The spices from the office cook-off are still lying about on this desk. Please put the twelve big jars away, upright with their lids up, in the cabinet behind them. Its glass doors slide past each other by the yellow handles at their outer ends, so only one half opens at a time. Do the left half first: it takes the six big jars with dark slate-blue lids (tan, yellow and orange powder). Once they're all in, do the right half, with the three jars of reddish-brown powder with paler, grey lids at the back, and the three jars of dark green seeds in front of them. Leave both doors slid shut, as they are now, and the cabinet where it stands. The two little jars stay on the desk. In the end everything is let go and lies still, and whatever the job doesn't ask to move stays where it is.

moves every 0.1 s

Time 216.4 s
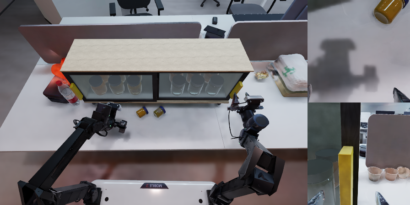C558 R612663369501493600600496499060 L447686339514588545595500470088

R498524491492501504535
R498525492492501505522
R499527492492501505508
R500527493492501505500
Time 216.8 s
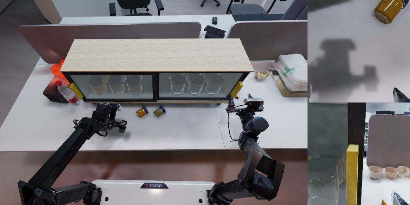C558 R610663366501493600600496499088 L447686339514588545595500470088

R500525493492501505500
R500525494492500505500
R501525497492500505500
R501527499492500505500
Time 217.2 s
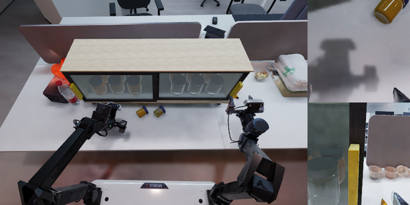C558 R610663364501493600600496498088 L447686339514588545595500470088

R501526499492500505500
R502526499492500505500
R501526499492500505500
R501526499492500505500
R501521500493500504500
R501513500496500503500
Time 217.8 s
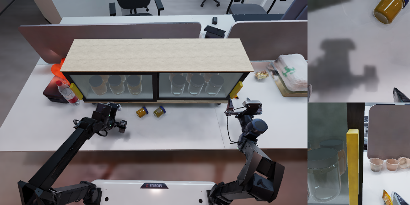C558 R610668364501498600600499499088 L447686339514588545595500470088

R501507500
R500504500
hold
hold
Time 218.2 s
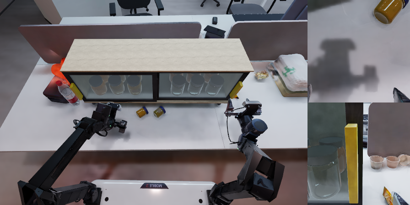C558 R610669364502499600600500498088 L447686339514588545595500470088

hold
hold
hold
hold
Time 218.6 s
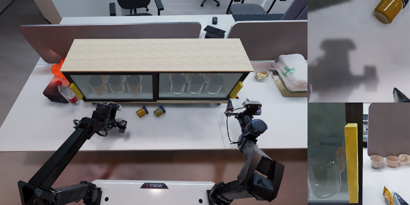C558 R610669364502500600600500498088 L447686339514588545595500470088

hold
hold
hold
hold
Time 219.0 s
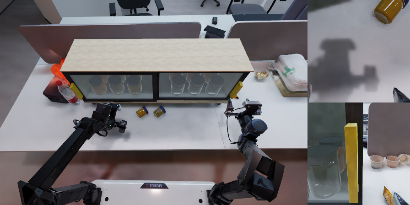C558 R610669364502500600600500498088 L447686339514588545595500470088

hold
hold
hold
hold
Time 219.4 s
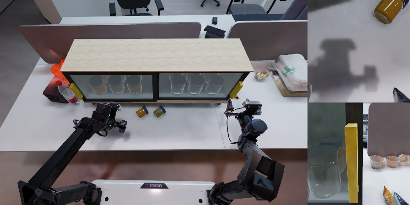C558 R610669364502499600600500498088 L447686339514588545595500470088

done
